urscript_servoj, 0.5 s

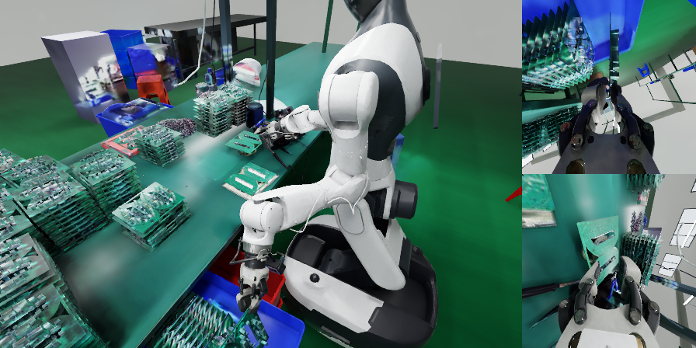R joints -75 -74 38 -114 -133 -26 61, 423 -17 121, 84 15 -51, 53 -7 85, 33. L joints 92 -103 -149 -111 -68 -20 69, 54 627 28, -24 61 -75, -93 8 36, 4. Camera -118 861 703, 40 -67 -62, -86 -51 0
servoj([-1.3079, -1.2829, 0.6671, -1.9870, -2.3206, -0.4582, 1.0684]) # right
rq_move(186) # right
servoj([1.6091, -1.8025, -2.5976, -1.9434, -1.1883, -0.3576, 1.2034]) # left
rq_move(247) # left

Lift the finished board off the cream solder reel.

servoj([-1.2876, -1.3174, 0.5555, -1.8907, -2.4138, -0.4423, 1.0739]) # right
rq_move(187) # right
servoj([1.5889, -1.8027, -2.5599, -1.8458, -1.2057, -0.4754, 1.2007]) # left
rq_move(255) # left
